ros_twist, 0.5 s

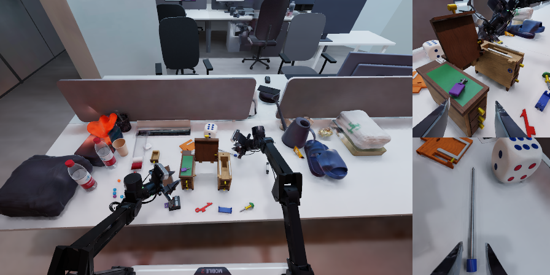R 617 -155 83, 46 60 -66, 87 -47 18, 23. L 359 151 183, 61 -77 -21, -79 -62 -2, 50. Camera -57 29 865, 69 -2 -72, -2 -100 1

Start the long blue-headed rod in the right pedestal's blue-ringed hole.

right_twist: {linear: {x: 0.006, y: 0.007, z: -0.029}, angular: {x: 0.01, y: 0.00, z: -0.01}}
right_gripper: {position: 0.024}
left_twist: {linear: {x: -0.001, y: -0.002, z: 0.000}, angular: {x: -0.01, y: 0.00, z: -0.01}}
left_gripper: {position: 0.050}
